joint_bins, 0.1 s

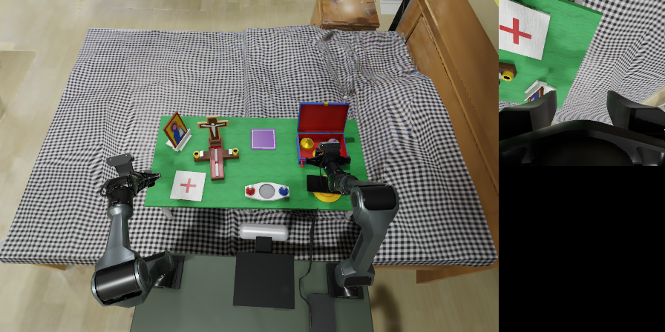R joints 5 114 -46 2 -29 1, 479 -257 361, 85 5 -53, -6 100 0, 41. L joints 20 68 -42 2 39 -1, 263 397 459, 49 18 -85, -34 94 0, 61. Camera -138 21 1347, 47 1 -88, 5 -100 2

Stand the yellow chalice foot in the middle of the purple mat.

128 128 129 128 127 128 122 128 128 128 128 128 128 183
